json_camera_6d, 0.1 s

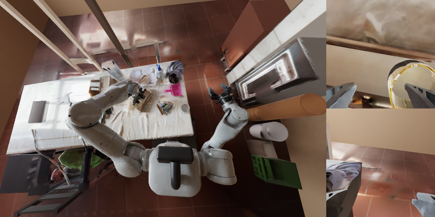R 386 -158 670, -19 -84 51, 97 -25 -5, 79. L -209 -90 864, 8 21 97, -40 90 -16, 55. Camera 870, -9 -22 -97
{"right": {"position": [0.386, -0.158, 0.670], "rotation": [-0.166, -0.484, -0.859, 0.968, -0.248, -0.047], "gripper": 0.079}, "left": {"position": [-0.209, -0.090, 0.864], "rotation": [0.912, 0.380, -0.157, -0.403, 0.900, -0.164], "gripper": 0.055}}

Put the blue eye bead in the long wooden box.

{"right": {"position": [0.386, -0.158, 0.670], "rotation": [-0.166, -0.484, -0.859, 0.968, -0.248, -0.047], "gripper": 0.079}, "left": {"position": [-0.095, -0.083, 0.856], "rotation": [0.768, 0.612, -0.188, -0.637, 0.763, -0.115], "gripper": 0.055}}
